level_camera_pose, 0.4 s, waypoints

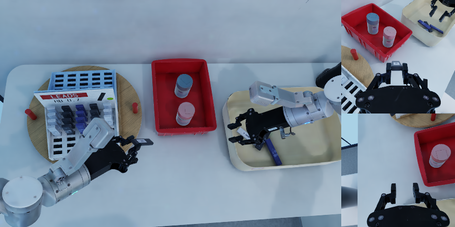R 232 683 217, -70 71 -10, 3 17 99, 31. L -27 655 171, 69 47 55, 68 -16 -72, 19. Camera 868, 9 93 36, 100 -10 0
R558671304430571490503517599031 L493664293569547555568484428019

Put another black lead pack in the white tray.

R575674310447584504530514594032 L483664296538564567591486462007
